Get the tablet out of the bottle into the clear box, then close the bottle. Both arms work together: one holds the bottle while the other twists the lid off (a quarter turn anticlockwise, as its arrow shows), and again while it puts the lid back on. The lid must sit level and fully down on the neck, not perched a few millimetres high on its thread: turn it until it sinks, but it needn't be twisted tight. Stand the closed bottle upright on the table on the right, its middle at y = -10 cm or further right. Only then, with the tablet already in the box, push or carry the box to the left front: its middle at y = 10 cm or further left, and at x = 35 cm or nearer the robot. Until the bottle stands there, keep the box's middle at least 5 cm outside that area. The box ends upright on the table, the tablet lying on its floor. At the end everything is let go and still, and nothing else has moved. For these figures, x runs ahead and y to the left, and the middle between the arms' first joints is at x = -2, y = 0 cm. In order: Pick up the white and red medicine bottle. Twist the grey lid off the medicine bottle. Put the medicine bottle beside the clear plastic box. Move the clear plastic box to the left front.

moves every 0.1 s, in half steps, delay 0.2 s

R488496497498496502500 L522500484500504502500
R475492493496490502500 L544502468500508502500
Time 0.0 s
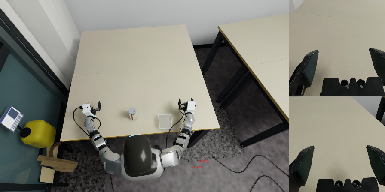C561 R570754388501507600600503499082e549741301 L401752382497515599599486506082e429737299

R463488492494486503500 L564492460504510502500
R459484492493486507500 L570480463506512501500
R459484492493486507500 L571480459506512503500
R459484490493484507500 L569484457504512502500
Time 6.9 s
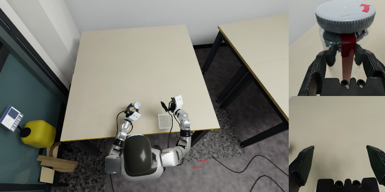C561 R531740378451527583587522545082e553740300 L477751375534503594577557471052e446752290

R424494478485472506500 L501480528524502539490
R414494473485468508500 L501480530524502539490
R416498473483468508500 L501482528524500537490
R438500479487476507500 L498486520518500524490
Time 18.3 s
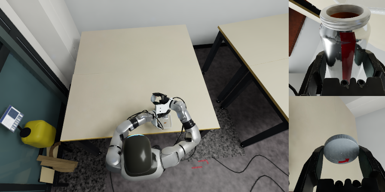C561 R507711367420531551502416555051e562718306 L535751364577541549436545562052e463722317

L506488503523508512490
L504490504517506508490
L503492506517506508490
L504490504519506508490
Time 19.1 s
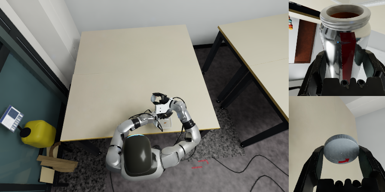C561 R507711367420531551502416555051e562718306 L538749361578540547441527576052e464720318

L490496517502494500490
L490496517504494500490
L493496513
L495496510
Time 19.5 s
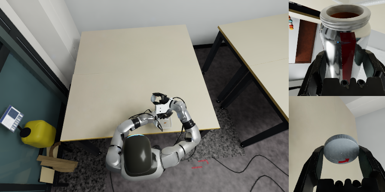C561 R507711367420531551502416555051e562718306 L538749361578540548440526576052e464720318

L497496506
L498496504
hold
hold
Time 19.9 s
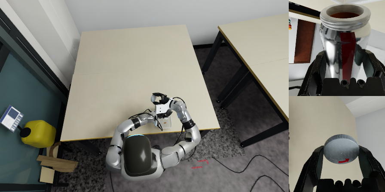C561 R507711367420531551502416555051e562718306 L537749363578540549439525575052e464720318

hold
hold
L494496501495496491490
L487494505492494485490
L477492508485488472490
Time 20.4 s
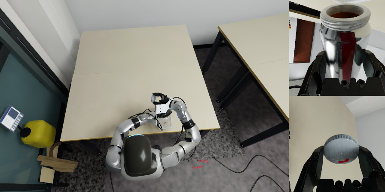C561 R507711367420531551502416555051e562718306 L537748363577539550439526575052e463720318

L473490509481486466490
L471486507478486461490
L473480507478486460490
L471482507478486460490
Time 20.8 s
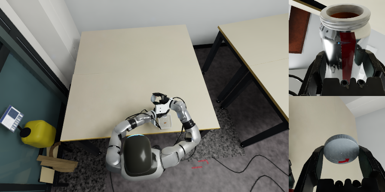C561 R507711367420531551502416555051e562718306 L531747366578530554438542566052e458724317

L471482509478486460490
L467484511480484460490
L463484512480484458490
L458488514480484458490
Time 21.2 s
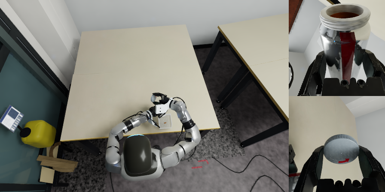C561 R507711367420531551502416555051e562718306 L525745368578520560443562554052e453729315

L456490516478486458490
L454492515478486458490
L452492515480486458490
L452494515480486458490
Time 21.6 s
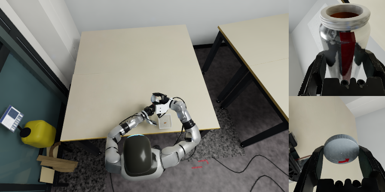C561 R507711367420531551502416555051e562718306 L516744372574509567455580539052e448734312

L452492517480486458490
L452494517480486458490
L450496517480486458490
L448498517478486458490
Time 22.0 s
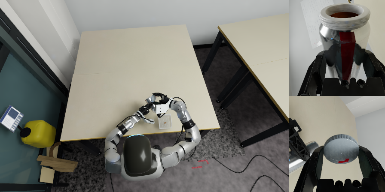C561 R507711367420531551502416555051e562718306 L506744376568500574472592526052e445737309

L448498517478486458490
R496514502 L450498517478486458490
R489528505 L450500517480486458490
R483548510 L450500517480486458490
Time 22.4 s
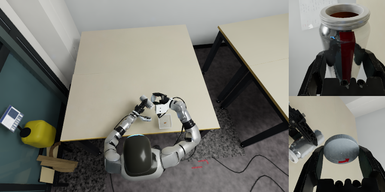C561 R507711367420531551503416555051e562719306 L496743380558495581492599512052e443740306

R481562512 L450500517480486458490
R480570514 L450500517480486458490
R480568514 L454500515482488460490
R485546508 L471500509487492470490
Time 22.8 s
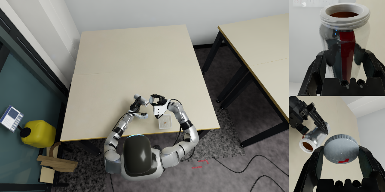C561 R504721368419530551503417555051e560723306 L486744384547492588514599501052e443741305

R489538507 L484500502490496479490
R489536507 L492502499492498483490
R487536507 L494502499494500485490
R489532505 L496500500495500487490
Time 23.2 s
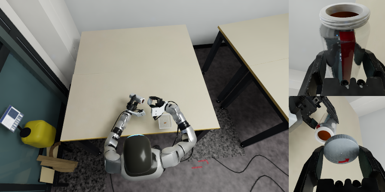C561 R501728370420531551503416555051e558726306 L480744387540492591527596496052e442742304

R492522501 L502502496495502489490
R494518501 L507502495497502494490
R492516501 L511502493498504496490
R492518501 L513502493
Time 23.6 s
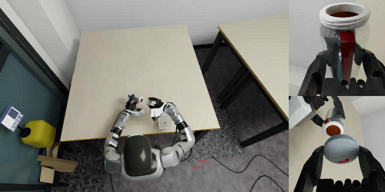C561 R500733371420531552503416555051e557728307 L478744387538493592531595495052e442742304

R492518501 L513500493500504496490
R492518501 L513500493500504496490
R494514499 L511500493
R496508498 L509500495
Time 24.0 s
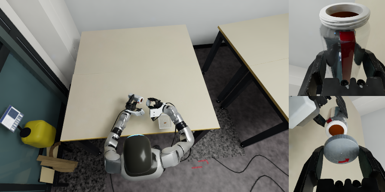C561 R499735372420531552503416555051e556729307 L478744387538493592532595494052e442742304

R496504498 L506500497
R494502497
R496502498
R496500498
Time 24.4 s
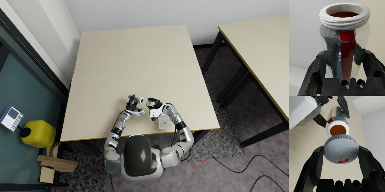C561 R499736372420531552503416555051e556730307 L479744387539492592533594494052e443742304

R496498498
hold
hold
hold
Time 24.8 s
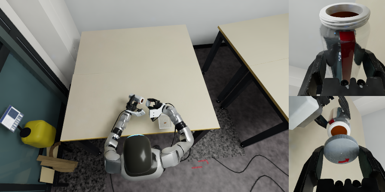C561 R499736371420531551502416554051e555730307 L479744387539492592533594494052e443742304

hold
R491504507
R481508512500502498490
R472514521
R469520525
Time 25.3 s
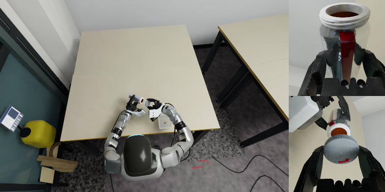C561 R497737372420531551502416554051e554730308 L479744387539492592533594494052e443742304

R480516520
R484516516
R484512514498502498490
R485508510
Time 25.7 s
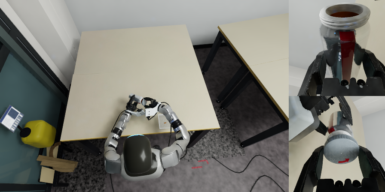C561 R492739375421532552502416554051e550731311 L479744386539492592533594494052e443742304

R489506511
R489506511
R489504509
R487504507
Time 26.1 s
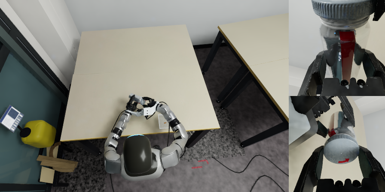C561 R490741377421533552502416555051e548731313 L479744387539492592533594494052e443742304

R487504507
R491502505
R496502502
hold
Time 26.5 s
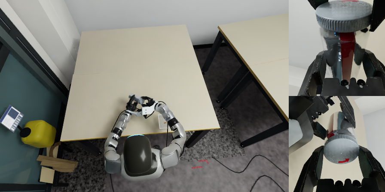C561 R488741378421533552502417555051e546731314 L479744387539492592533594494052e443742304

hold
R498498500485504510490
R498498500468512521490
R498498500440522540490
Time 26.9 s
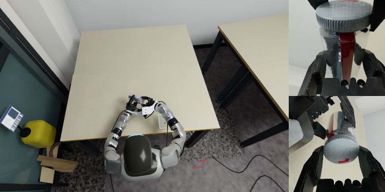C561 R488742378421533552502417556051e545732314 L479744387538493592533594494052e443742304

R498498498422530552490 L502496500
R500496500411534559490 L502496500
R500498498409536561490 L504496498
R500498498409536561490 L504496498
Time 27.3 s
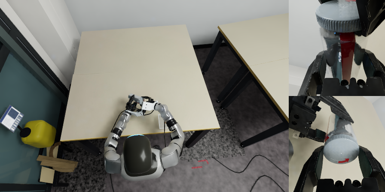C561 R488742378421533552532451581051e543734314 L478744387538493592532594494052e442742303

R500498498409536561490 L504496498
R500500498424530550490
R500498498440524540490
R504498496466512521490
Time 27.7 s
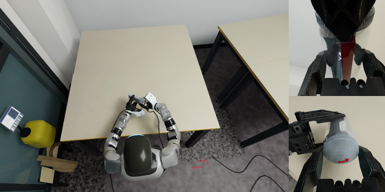C561 R487742377421533552558512581051e539736314 L479744387538493592532594494052e442742303

R509496495485504508490
R507498495
R502498496
L496502502
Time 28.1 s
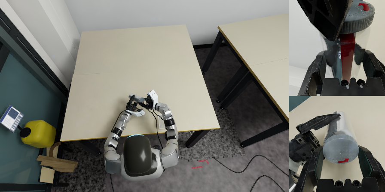C561 R488742377421533551560529574051e537736315 L480744386539492592533594494052e443742304

L496502502
L496502502
L496502502
L496502502
L496502502
L496502502
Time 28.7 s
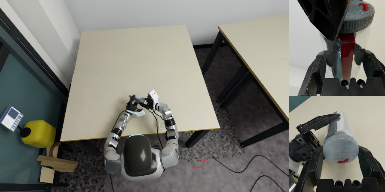C561 R488742377421533551560529574051e537736315 L480744386540492591533594494052e443742304

L496502502
L496502502
L496502502
L496502502
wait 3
R500500500500500500517
R500500500500500500517
R500500500500500500514
